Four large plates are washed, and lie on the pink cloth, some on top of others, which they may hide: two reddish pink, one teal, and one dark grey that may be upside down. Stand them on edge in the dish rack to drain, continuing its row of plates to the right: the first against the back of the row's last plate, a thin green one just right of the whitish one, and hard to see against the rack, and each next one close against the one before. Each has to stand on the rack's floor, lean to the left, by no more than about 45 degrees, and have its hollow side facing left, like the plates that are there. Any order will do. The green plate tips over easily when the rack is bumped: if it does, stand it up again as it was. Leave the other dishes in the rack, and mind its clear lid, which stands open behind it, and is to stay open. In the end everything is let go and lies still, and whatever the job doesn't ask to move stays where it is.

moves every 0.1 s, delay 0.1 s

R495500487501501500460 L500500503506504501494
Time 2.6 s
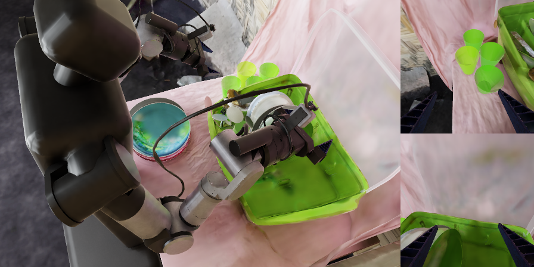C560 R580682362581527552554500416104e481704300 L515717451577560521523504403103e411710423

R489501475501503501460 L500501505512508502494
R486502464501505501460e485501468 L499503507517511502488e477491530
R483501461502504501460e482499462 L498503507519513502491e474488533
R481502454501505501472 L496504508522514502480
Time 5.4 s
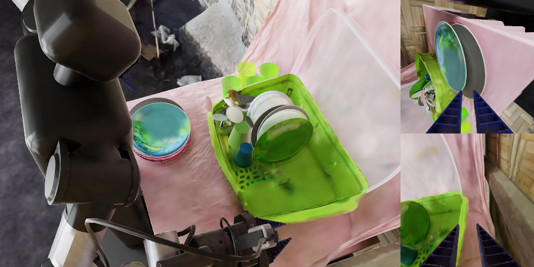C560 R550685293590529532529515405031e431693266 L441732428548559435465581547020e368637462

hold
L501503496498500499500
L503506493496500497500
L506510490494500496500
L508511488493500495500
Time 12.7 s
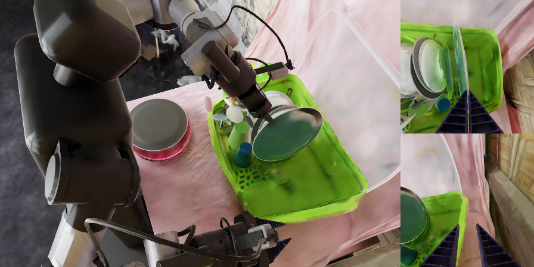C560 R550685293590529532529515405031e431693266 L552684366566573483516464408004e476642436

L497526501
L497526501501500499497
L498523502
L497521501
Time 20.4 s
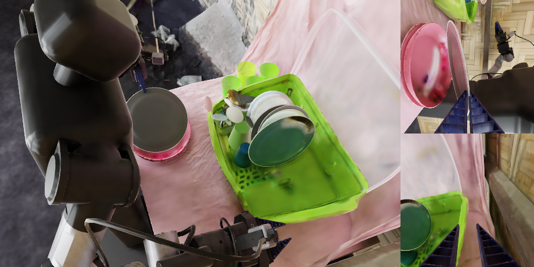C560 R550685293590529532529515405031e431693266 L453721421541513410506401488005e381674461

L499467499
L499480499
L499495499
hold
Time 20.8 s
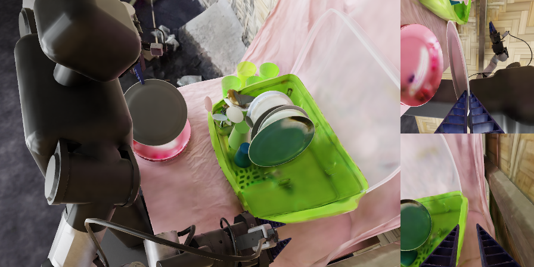C560 R550685293590529532529515405031e431693266 L453711421540513410506401488005e378667463

hold
L508494493503504494496
L517488487506509488496
L525480481507513482496
L527479478508514481496
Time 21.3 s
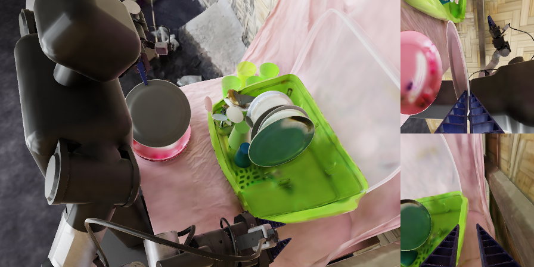C560 R550685293590529532529515405031e431693266 L459707416532515407490402481005e384669465

L533474473509516479496
L537471469511517477496
L544468465512515478496
L547468464513513480496e559509505
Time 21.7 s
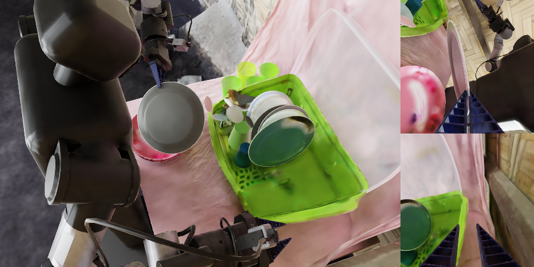C560 R550685293590529532529515405031e431693266 L474697404517523404457414472005e401672469

L549469463514509484496e562503502
L550469463514506488496
L550470463514502492496
L551471463514498494496
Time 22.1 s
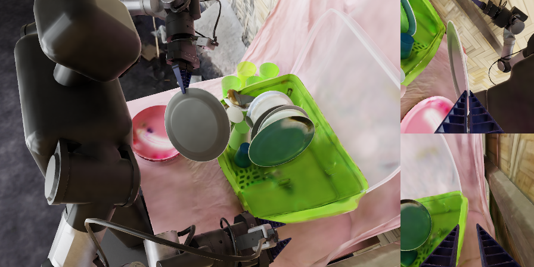C560 R550685293590529532529515405031e431693266 L495685389514540409442429460005e427670469

L551472463515494497496
L552473464515490500496
L551476467514486501496
L549479469514483502496e551465472
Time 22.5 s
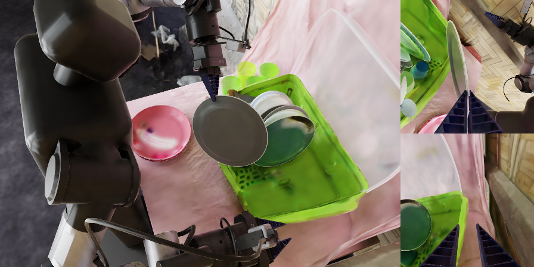C560 R550685293590529532529515405031e431693266 L514676377524556421449439440005e448659465

L546482473513480501496e544467469
L544484475511479500496
L542491480510477499496
L540494483509476498496
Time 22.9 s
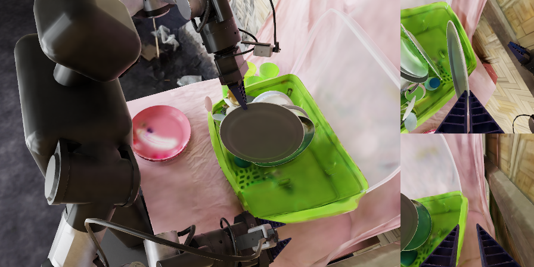C560 R550685293590529532529515405031e431693266 L533670366544569443473450418005e465645452

L536501488508478497496
L533506491506479496496
L528519496505483497496
L524527499505487497496
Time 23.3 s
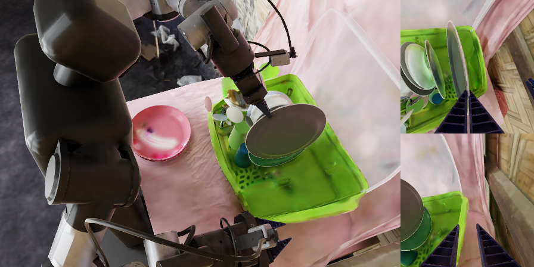C560 R550685293590529532529515405031e431693266 L549672361563571469502459409005e474639439

L516531503503493499496
L509528502e502521496
L506516503e501516499
L502505500
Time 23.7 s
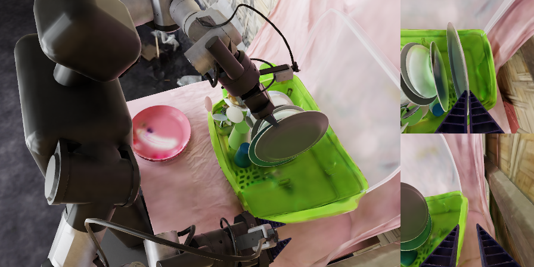C560 R550685293590529532529515405031e431693266 L553684362565572475507462408005e476643435

L502497500
L502498500
L502498500
L502498500
L501498500
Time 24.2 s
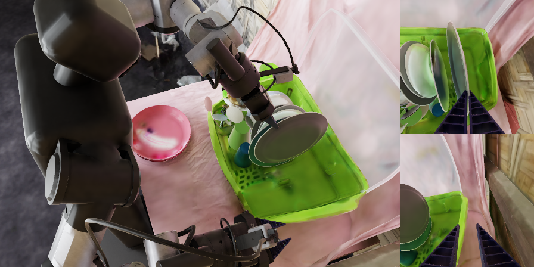C560 R550685293590529532529515405031e431693266 L553683362565572475507462408005e476644435

hold
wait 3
L500509501500499498496
L499518501500499497496
L495526502
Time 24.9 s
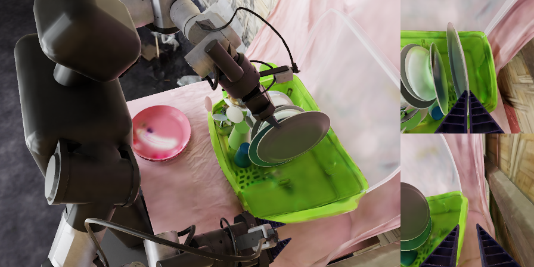C560 R550685293590529532529515405031e431693266 L554686362568570476507461408005e476646435

L496525503500500499496
L498522503
L497522503
L497517503
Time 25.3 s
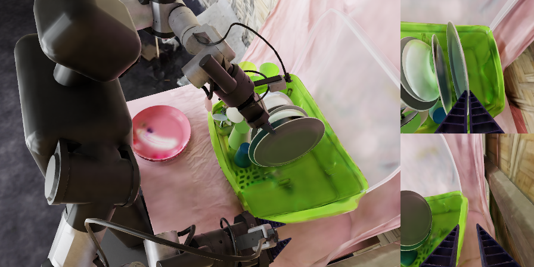C560 R550685293590529532529515405031e431693266 L553694363569569476506461408005e475651437

L497516503
L498513503
L498511503
L499507502500499501514
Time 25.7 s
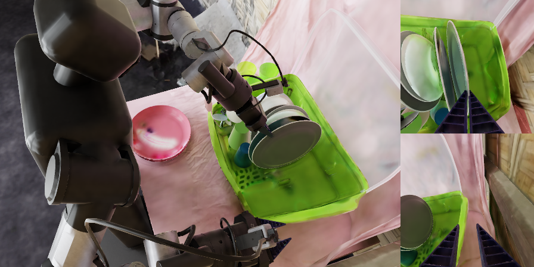C560 R550685293590529532529515405031e431693266 L553699364568569476506461408005e474654438

L499504501500500501507e499506498
L499502500e500506499
L499503501
L499502501
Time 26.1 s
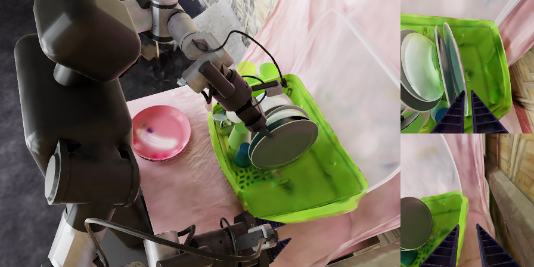C560 R550685293590529532529515405031e431693266 L553699364568569476506461408012e473655438

L499502501
L499502501
L499502501
hold
hold
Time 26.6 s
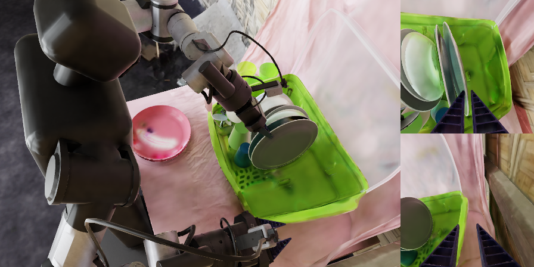C560 R550685293590529532529515405031e431693266 L553700365568569476507461408012e473656439

hold
L495497504499500500500
L490492508497500499500
L488485511
L488481512
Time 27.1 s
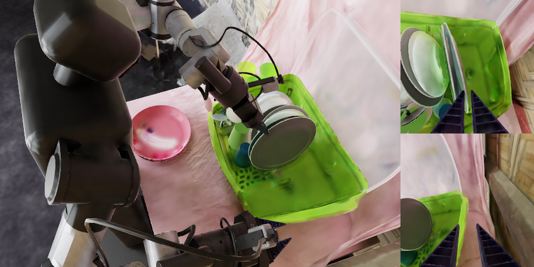C560 R550685293590529532529515405031e431693266 L550698367568569475507460409012e471655442

L486474513
L484469514
L474472517495496504500
L465479521491492509500
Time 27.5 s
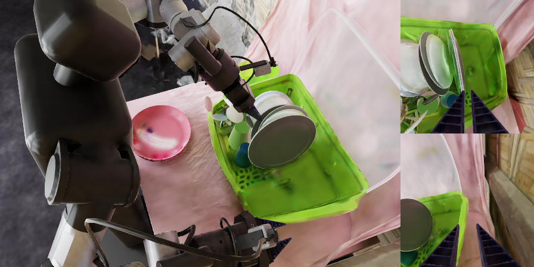C560 R550685293590529532529515405031e431693266 L543689374567569474509458410012e467651449

L459494521487489515506e481507521
L456505520484486519506e479515520
L454515520483482522506
L456517520484481523500
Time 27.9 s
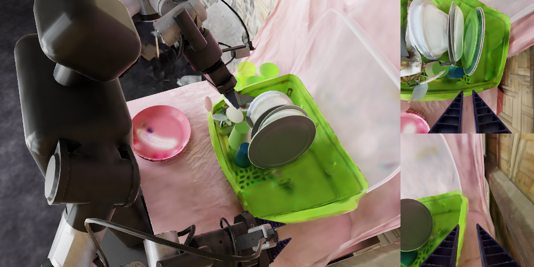C560 R550685293590529532529515405031e431693266 L523689384552580471542446427018e458653459

L457520519486480523500
L459520520488479523500
L460521519489479523500
L463522520490477523500e475514511
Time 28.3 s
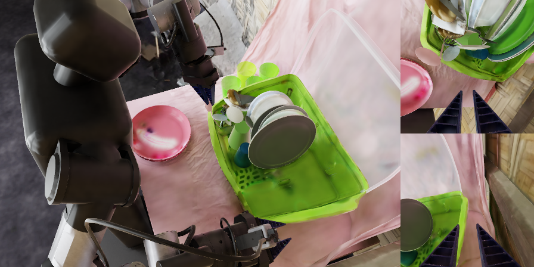C560 R550685293590529532529515405031e431693266 L505698392531589467579456456019e448657466

L466522520492476523500e476514510
L468522520493476523500
L472522521494475522500
L475524522495473522500
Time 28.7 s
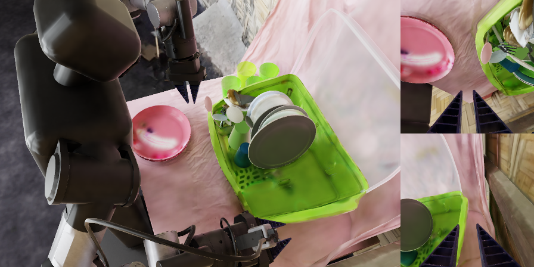C560 R550685293590529532529515405031e431693266 L491707400512593465599485493019e438661470

L479524522496472521500
L481524523496472520500
L483524523497472520500
L485524523498471520500
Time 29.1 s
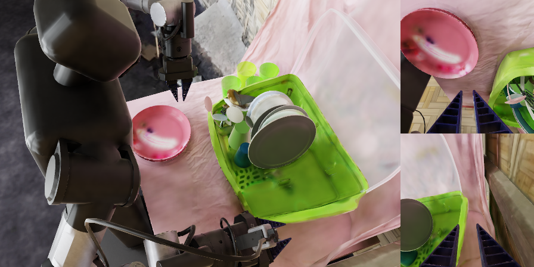C560 R550685293590529532529515405031e431693266 L483716408500593462595512528019e429662472

L486524523499471519500
L486524524499471518500
L488523522499472516500
L489522521500474515500
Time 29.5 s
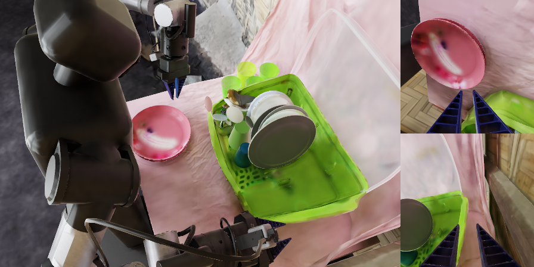C560 R550685293590529532529515405031e431693266 L476727419491590458564537567019e421663474

L491519518500477514500e488507499
L492517517500479512500e490508498
L494514514500482510500
L495513513500484509500
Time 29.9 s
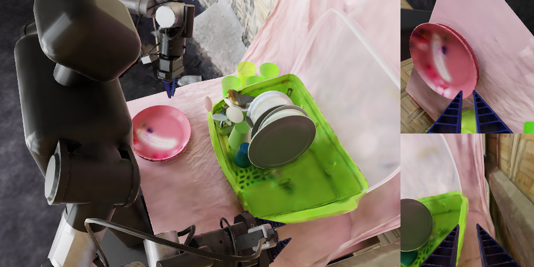C560 R550685293590529532529515405031e431693266 L473734425488589455536546581019e416665474

L498507507500492504500
L499503503
hold
hold
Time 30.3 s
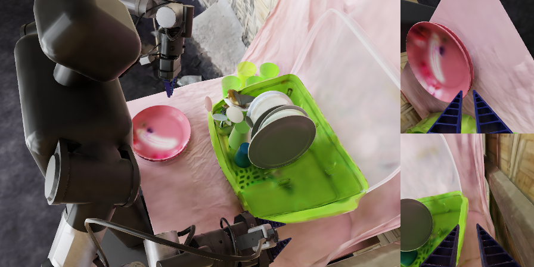C560 R550685293590529532529515405031e431693266 L472736427488588454525548584019e415666473

L501509497
L501518494501499499500
L499519492
L499515492
L500513493
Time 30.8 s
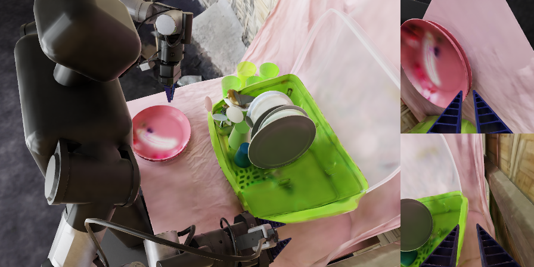C560 R550685293590529532529515405031e431693266 L472743425489588455525547585019e414669472

L499512494
L499511495500500500496
L499510495
L499510495500500500491
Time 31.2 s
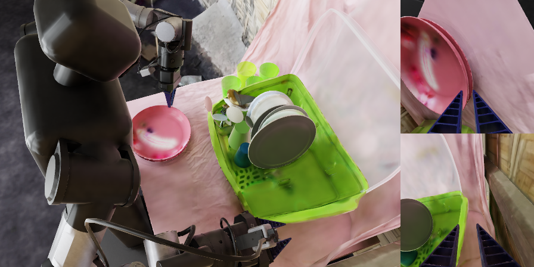C560 R550685293590529532529515405031e431693266 L471747422489588455525547585016e415671471

L499510496500500500493
L500507498500499500487
L500503500500499500491
hold
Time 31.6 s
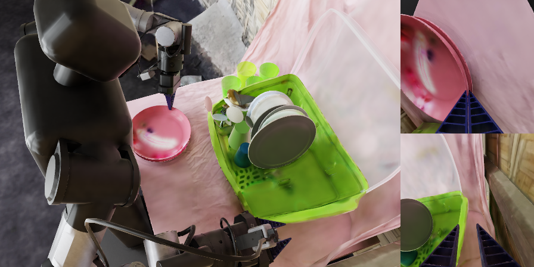C560 R550685293590529532529515405031e431693266 L471750421489588454525547585003e415672471

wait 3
L500490501
L500479501
L502465499
L503459498
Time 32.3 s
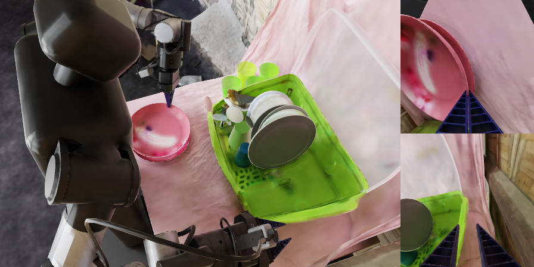C560 R550685293590529532529515405031e431693266 L470743422488588455523547585003e414669472

L503457499
L502457499
L502474500
L502491500
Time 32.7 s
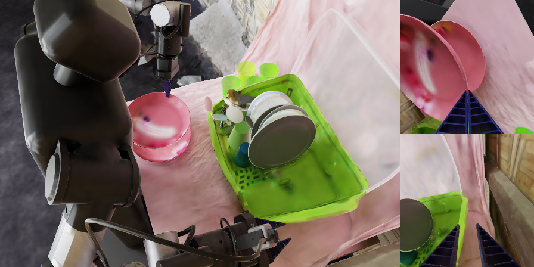C560 R550685293590529532529515405031e431693266 L471729422489588455524547585003e414663475

Le501504499
Le501504499
L501499498
hold
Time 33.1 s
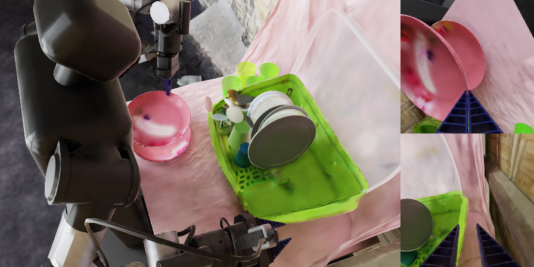C560 R550685293590529532529515405031e431693266 L471728422489589455524547585003e415663474

hold
L512490495498507494498
L524480492496513488498
L532473489496517484498
L531471487496519483498
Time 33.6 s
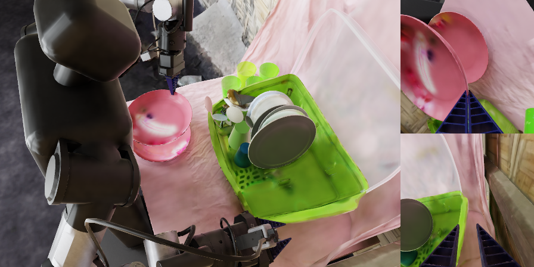C560 R550685293590529532529515405031e431693266 L477722419493588453541546579003e418663474

L531466482495523481498
L530463480495525480498
L529459476494526478498
L528458474494527477498
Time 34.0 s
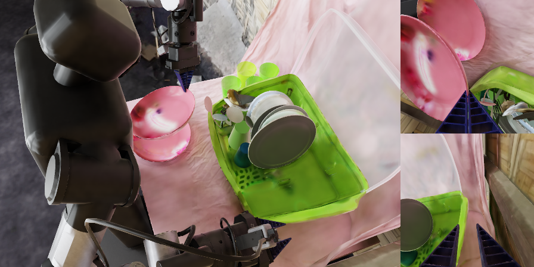C560 R550685293590529532529515405031e431693266 L489708411500585447576534555003e429664472

L527456471493527476498
L526454470492526476498
L524452468491525476498
L524451465491524476498e531490487
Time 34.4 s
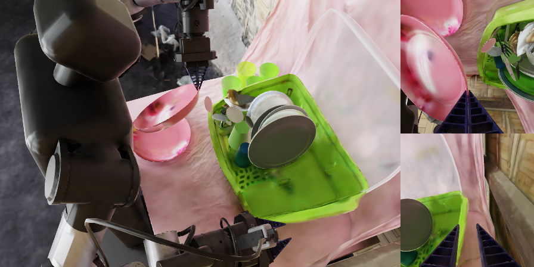C560 R550685293590529532529515405031e431693266 L501688397506576436599502511003e443664466

L525448462489523474498e530490485
L525447461487521473498
L527446459485518473498
L529446458483515472498
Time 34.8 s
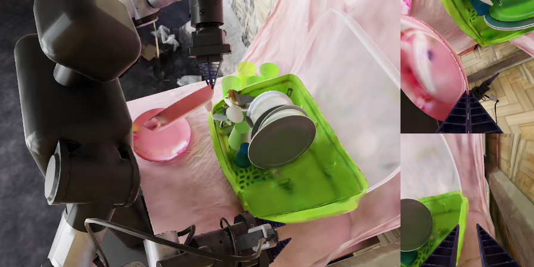C560 R550685293590529532529515405031e431693266 L510669382510563423593467485003e454662460

L532454461485512470498
L534463465487509468498
L534476471492507466498
L533487476497505465498
